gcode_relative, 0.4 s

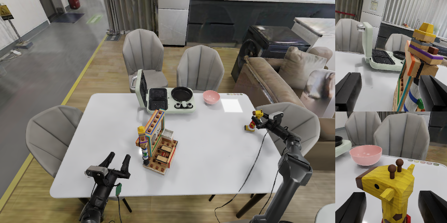R 580 -517 136, 91 35 -20, 36 -93 -1, 54. L 272 259 230, 96 -28 5, -29 -93 22, 60. Camera -74 79 875, 69 -4 -73, -3 -100 2

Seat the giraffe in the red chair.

T1 G91 G1 X0.0 Y-0.4 Z0.1 A0.0 B-0.3 C0.3 S12.9
T2 G91 G1 X0.0 Y0.0 Z0.0 A0.0 B0.0 C0.0 S59.3
